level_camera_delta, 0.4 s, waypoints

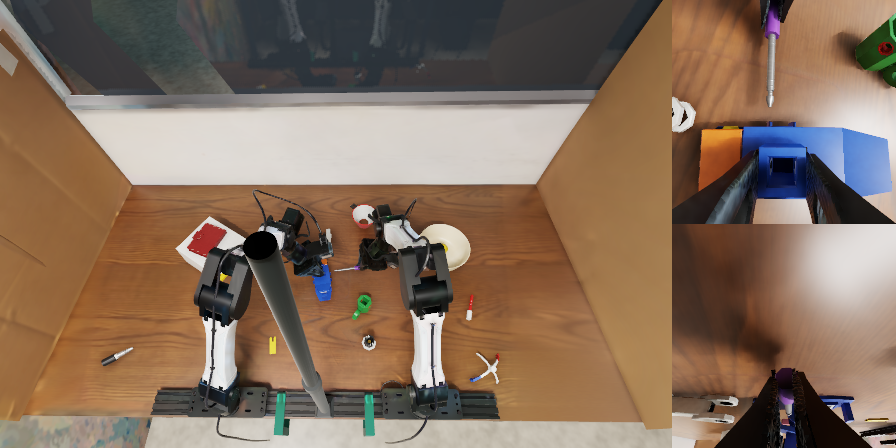R 73 984 488, -42 91 -5, 15 1 -99, 13. L -64 958 463, 58 81 -9, 15 -22 -97, 27. Camera 1017, -1 83 55, 100 1 0

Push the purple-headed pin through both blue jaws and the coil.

R488504486498500501487 L485526496498501511473
